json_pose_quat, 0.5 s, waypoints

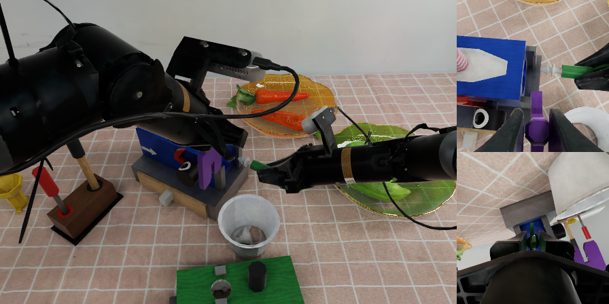R 392 -40 90, 31 84 -45, -80 49 35, 16. L 353 52 221, 55 -27 -79, -45 -89 0, 15. Camera 13 19 529, 70 1 -71, -1 -100 -3
{"right": {"position": [0.392, -0.040, 0.090], "rotation": [0.360, -0.335, 0.784, 0.379], "gripper": 0.016}, "left": {"position": [0.353, 0.052, 0.221], "rotation": [0.073, 0.921, -0.218, 0.314], "gripper": 0.015}}

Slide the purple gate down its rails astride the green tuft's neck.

{"right": {"position": [0.398, -0.011, 0.080], "rotation": [0.355, -0.334, 0.786, 0.379], "gripper": 0.000}, "left": {"position": [0.353, 0.052, 0.220], "gripper": 0.000}}
